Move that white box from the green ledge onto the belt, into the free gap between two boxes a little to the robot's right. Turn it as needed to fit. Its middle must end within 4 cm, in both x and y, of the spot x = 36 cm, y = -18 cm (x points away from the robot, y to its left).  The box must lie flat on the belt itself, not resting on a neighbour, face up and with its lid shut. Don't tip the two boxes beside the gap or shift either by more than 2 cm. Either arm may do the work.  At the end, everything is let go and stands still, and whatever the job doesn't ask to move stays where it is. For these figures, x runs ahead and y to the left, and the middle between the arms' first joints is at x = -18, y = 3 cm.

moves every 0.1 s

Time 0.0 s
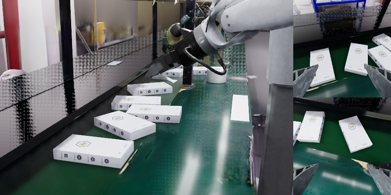C516 R549551604446584503504500600082e653464618 L504548459430558542553502585083e610486389

R497503495500500500462
R495505491500500500462
R493507486499500500476
R493507485499500500495
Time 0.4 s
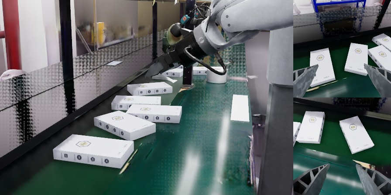C516 R547553602446584504506499600045e651466619 L504548459430558542553502585083e610486389

R496505488
R496505488
R494507488500501500500
R493508485
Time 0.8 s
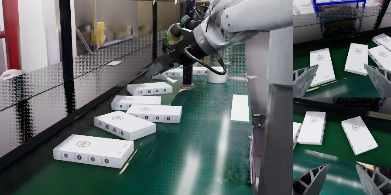C516 R544555598446584505507499600045e647470621 L504548459430558542553502585083e610486389

R493507484
R493507485
R493507485
R494508486499501500500
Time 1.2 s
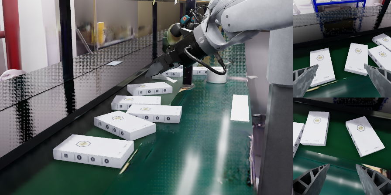C516 R542557593446584505507499600045e643474622 L504548459430558542553502585083e610486389

R495506489
R495506489
R493506489
R493507487
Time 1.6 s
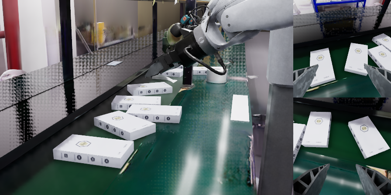C516 R539559589446584505508499600045e639479622 L504548459430558542553502585083e610486389

R493508487
R492508487
R492507487499501500500
R493507486
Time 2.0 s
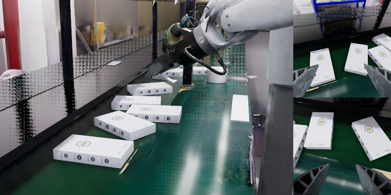C516 R536562585445584505509499600045e634484623 L504548459430558542553502585083e610486389

R494507487
R493507488
R492507488500501500500
R492507487
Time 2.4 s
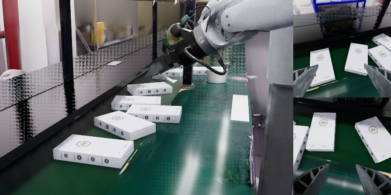C516 R533564581445584506510499600045e629488622 L504548459430558542553502585083e610486389

R492508486
R492508487
R492507487
R492507487499501500500
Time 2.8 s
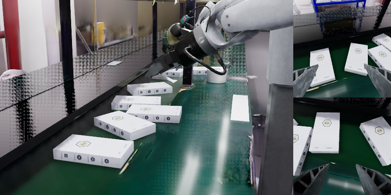C516 R529567576445584506510499599045e624493621 L504548459430558542553502585083e610486389

R492506488
R492506488
R492507488
R491507488
